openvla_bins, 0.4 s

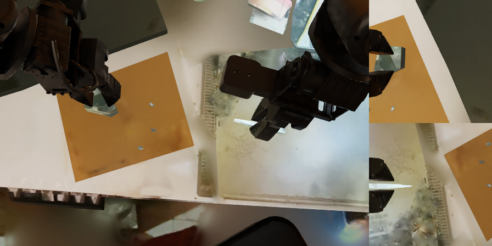R 140 2 770, -17 26 95, 22 -93 30, 16. L -158 -47 762, 1 30 95, 100 1 -1, 28. Camera 750, 0 -30 -95

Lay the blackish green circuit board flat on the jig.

128 127 128 128 128 128 23 128 128 128 128 128 128 99
